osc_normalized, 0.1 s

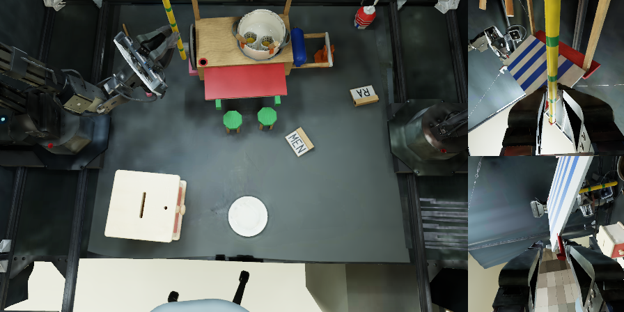R 198 -125 369, -8 100 0, -18 -1 -98, 25. L 152 167 248, 60 -76 27, 79 62 0, 11. Camera -239 26 818, 22 1 -97, 2 -100 -1

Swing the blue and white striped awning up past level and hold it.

[0.000, 0.000, 0.000, 0.000, 0.000, 0.000, 0.21, 0.000, 0.000, 0.000, 0.000, 0.000, 0.000, 1.00]
